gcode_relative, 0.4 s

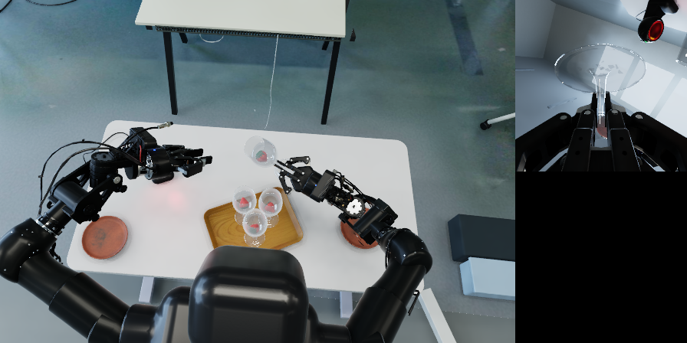R 511 -53 277, 50 86 -8, -81 44 -38, 10. L 447 145 394, 49 -74 -47, -65 -67 37, 44. Camera -41 -29 1293, 45 3 -89, 10 -100 2

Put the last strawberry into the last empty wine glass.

T1 G91 G1 X-16.6 Y15.2 Z7.2 A13.5 B6.6 C-2.6 S0.3
T2 G91 G1 X6.3 Y41.5 Z2.3 A-2.3 B-1.6 C9.5 S44.1
